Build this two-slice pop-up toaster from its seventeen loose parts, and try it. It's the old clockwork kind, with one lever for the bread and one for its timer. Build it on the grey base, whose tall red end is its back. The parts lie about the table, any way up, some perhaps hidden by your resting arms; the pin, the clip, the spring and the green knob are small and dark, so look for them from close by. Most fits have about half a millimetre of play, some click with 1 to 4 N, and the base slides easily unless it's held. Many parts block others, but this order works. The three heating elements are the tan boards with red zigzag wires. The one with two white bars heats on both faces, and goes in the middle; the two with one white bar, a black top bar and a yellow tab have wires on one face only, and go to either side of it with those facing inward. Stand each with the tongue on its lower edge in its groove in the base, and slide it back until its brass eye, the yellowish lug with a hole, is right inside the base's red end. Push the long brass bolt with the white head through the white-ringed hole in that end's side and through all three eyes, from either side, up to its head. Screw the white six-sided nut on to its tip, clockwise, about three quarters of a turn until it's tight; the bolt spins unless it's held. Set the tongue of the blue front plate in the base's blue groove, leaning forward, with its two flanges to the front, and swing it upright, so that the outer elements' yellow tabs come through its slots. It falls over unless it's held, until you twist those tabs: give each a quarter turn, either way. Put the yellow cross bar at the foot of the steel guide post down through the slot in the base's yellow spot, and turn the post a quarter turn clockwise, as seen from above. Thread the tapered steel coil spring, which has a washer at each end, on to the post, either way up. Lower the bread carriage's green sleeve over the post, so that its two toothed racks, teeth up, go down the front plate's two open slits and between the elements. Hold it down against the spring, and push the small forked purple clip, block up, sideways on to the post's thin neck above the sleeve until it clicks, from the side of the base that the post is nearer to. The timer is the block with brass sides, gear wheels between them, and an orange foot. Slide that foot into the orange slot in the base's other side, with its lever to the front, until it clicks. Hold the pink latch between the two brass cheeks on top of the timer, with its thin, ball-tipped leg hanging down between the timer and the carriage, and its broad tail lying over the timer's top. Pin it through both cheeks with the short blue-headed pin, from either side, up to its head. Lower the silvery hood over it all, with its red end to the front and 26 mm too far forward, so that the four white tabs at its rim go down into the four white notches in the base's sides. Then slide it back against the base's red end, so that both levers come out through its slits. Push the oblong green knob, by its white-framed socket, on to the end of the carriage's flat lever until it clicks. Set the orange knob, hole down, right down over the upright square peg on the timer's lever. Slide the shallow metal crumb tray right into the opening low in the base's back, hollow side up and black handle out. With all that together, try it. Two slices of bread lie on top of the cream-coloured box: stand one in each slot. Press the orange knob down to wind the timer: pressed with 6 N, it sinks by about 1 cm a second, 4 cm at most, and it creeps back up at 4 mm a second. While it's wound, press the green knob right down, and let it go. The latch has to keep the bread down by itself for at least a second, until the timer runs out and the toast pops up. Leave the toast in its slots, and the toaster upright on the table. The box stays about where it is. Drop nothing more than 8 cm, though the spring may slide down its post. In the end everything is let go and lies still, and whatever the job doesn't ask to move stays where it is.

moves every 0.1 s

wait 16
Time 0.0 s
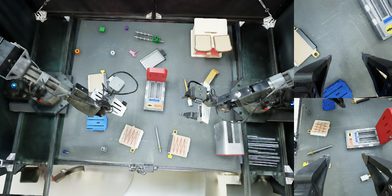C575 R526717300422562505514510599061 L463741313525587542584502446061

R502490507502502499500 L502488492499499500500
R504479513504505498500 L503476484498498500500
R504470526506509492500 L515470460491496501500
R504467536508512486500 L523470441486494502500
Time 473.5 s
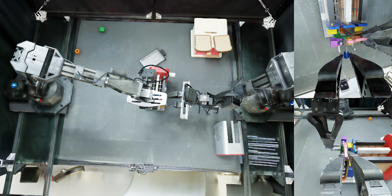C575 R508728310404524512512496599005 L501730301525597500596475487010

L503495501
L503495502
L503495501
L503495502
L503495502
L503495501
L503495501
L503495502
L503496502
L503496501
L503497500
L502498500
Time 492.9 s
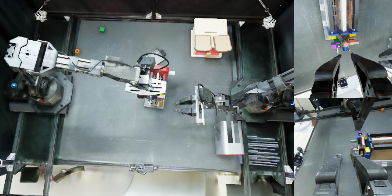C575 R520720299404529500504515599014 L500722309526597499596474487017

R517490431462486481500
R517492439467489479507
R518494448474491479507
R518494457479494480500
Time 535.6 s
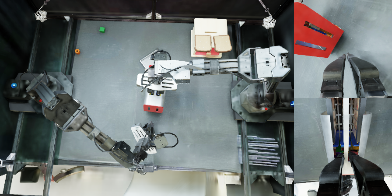C575 R503726316498600498599501486007 L500750288536557574547557433000

R500506500
R500506500
R500506500
R500507500
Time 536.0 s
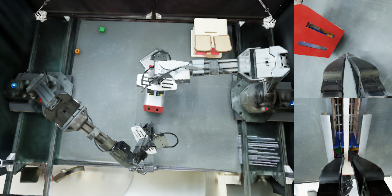C575 R503727316498600498599502486007 L500750288536557574547557433000

R500507500
R501507499
R502507499
R502507499
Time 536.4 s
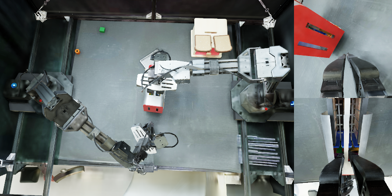C575 R503727316497600498599503486007 L500750288536557574547557433000

R501507499
R501506500
R501506499
R502507499
R502507499
R502507499
R501506499
R501506499
R502507500
R502507500
R502503500
R502499499501500500494
R502495499
R502492499501500501494
R501488498
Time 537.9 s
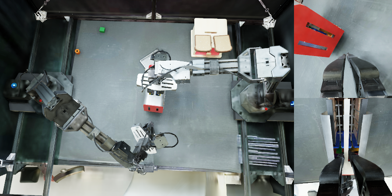C575 R503727317497600498599502486007 L500750288536557574547557433000

R501484497
R501485498
R499486498500501503494
R498488497500501503494
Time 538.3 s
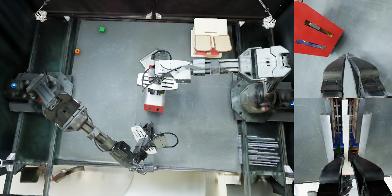C575 R504726317498600498599501485007 L500750288536557574547557433000

R499489497500500503494
R499490498
R499490497500500503494
R498490497500500503494
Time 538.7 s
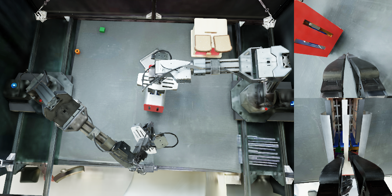C575 R504726317498600498599502485007 L500750288536557574547557433000

R499491498
R499491498
R499491497
R499491498
R499491498
R499491497
R499491497
R498489497
R498488496
R498486496
R497485496
R496485496500500503494
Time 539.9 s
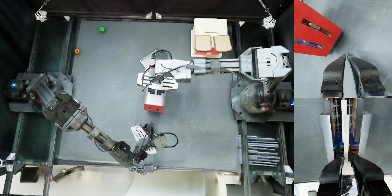C575 R504725317498600498599501485007 L500750288536557574547557433000

R496484495500500503494
R497486496500500503494
R497488496500500503494
R497489496500500503494
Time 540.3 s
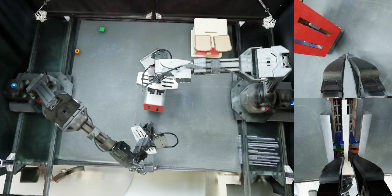C575 R504724317498600498599501485007 L500750288536557574547557433000

R497489496500500503494
R497489496500500503494
R497489496500499503494
R497489496500499503494
R497490496500500503494
R497490496500500503494
R497490496500499503494
R497490496500499503494
R497490496500500503494
R497490496500500503494
R497491496
R497493496500499502494
R497494496
R497496496501499501494
R497497496501499500494
R497498496
R497501495
R497502495
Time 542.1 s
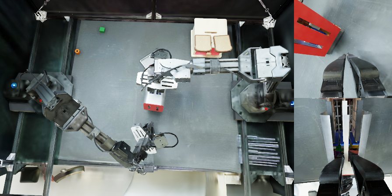C575 R503724317499600499599501485007 L500750288536557574547557433000

R498503495
R498504494
R498504496
R498505496
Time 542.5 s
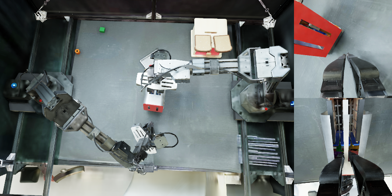C575 R503725317499600499599501485007 L500750288536557574547557433000

R498505496
R498505496
R499504496
R499503496
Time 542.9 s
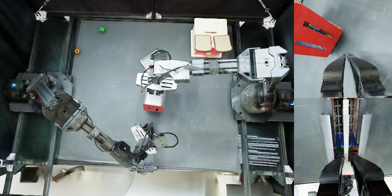C575 R503726317499600499599501485007 L500750288536557574547557433000

R499502496
R499501496
R499501496
R499501496
R499501496
R499501496
R499501496
R499501497
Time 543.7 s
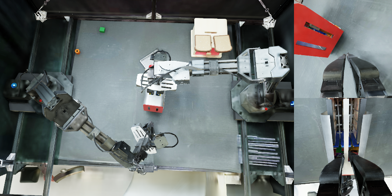C575 R503726316499600499599501485007 L500750288536557574547557433000

R499500497
R499500498
R499499498
hold
hold
hold
R499499498
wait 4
R500496500
R501493500
R502490500
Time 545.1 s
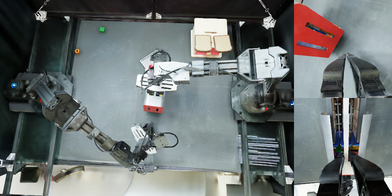C575 R503726316499600499599501485007 L500750288536557574547557433000

R501487501
R501487502
R501489502
R500491502
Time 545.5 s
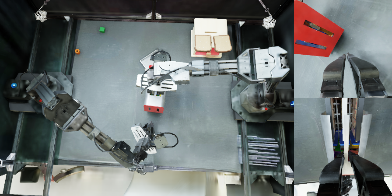C575 R503725316500600499599500485007 L500750288536557574547557433000

R500491502
R499491502
R500491502
R500491502
R499491502
R500491502
R500491502
R500491502
R500491502
R500492502
R500492502
R500492502
R500492502
R500493502
R500493502
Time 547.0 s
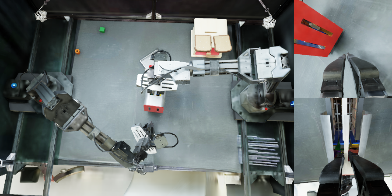C575 R503724316499600499599501485007 L500750288536557574547557433000

R500494502
R500497502
R499498501
hold
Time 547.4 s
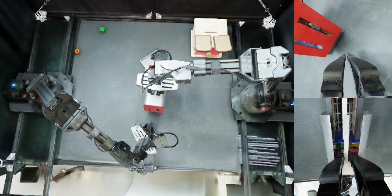C575 R503723316499600499599501485007 L500750288536557574547557433000

hold
R500500502
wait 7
R500502501
R500503501
R500505502
R500506502
R500506503499500500494
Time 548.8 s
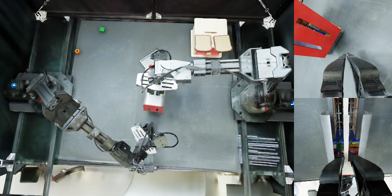C575 R503723316498600499599502486007 L500750288536557574547557433000

R500508503
R500508504
R500509504
R501510504
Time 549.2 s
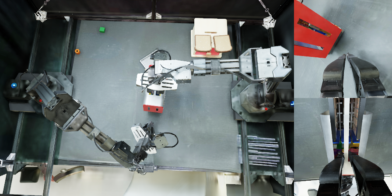C575 R503724316497600499599503486007 L500750288536557574547557433000

R501511504
R501511504
R501512504
R501512504
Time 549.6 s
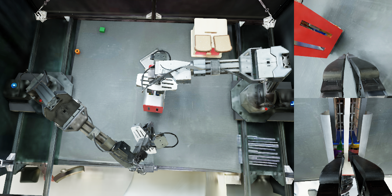C575 R503725316497600499599503486007 L500750288536557574547557433000

R501513504
R501514504
R501514504
R501513504
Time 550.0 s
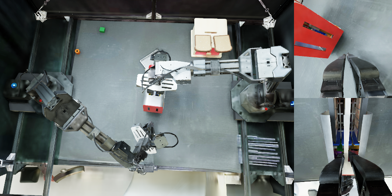C575 R502726316496600499599504486007 L500750288536557574547557433000

R502512504
R502511504
R502511504
R501511504
R502511504
R502511504
R501511504
R502511504
R502511504
R502511504
R502511504
R502511504
R502511504
R502507504500501499494
R503504503
R503499503500501500494
R503497502
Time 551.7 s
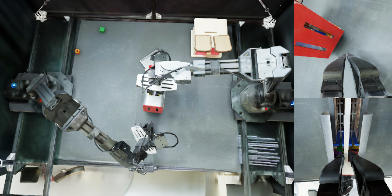C575 R502726316496600499599504486007 L500750288536557574547557433000

R503493502501501501494
R503491502
R503493501
R502496500
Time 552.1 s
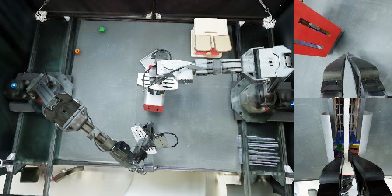C575 R503724316495600499599504487007 L500750288536557574547557433000

R501498500
hold
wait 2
R500500500
R500503501
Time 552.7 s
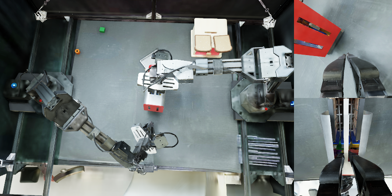C575 R503723316495600499599505486007 L500750288536557574547557433000

R501505502
R501506502500501500494
R501507503
R502508504
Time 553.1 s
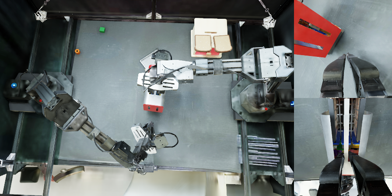C575 R503724316495600500599505486007 L500750288536557574547557433000

R501509504
R502509504
R502509504
R501509504
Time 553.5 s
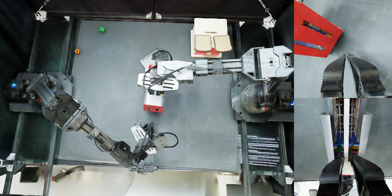C575 R503725316494600500599506486007 L500750288536557574547557433000

R501510504
R501510504
R501511504
R501512504
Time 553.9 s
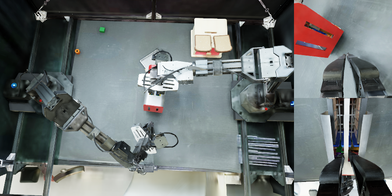C575 R503726316494600500599506486007 L500750288536557574547557433000

R501510504
R502509504
R501509504
R501509504
R502509504
R501509504
R501509504
R502509504
R502509503
R502509504
R502508503
R502508504
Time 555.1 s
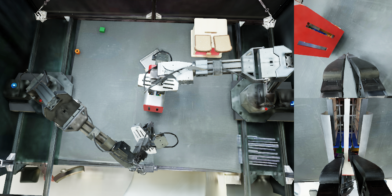C575 R503727316493600500599506486007 L500750288536557574547557433000

R501507503
R501507503
R501507502
R501507503
R501507502
R501507502
R502507502
R501506502
R501505502
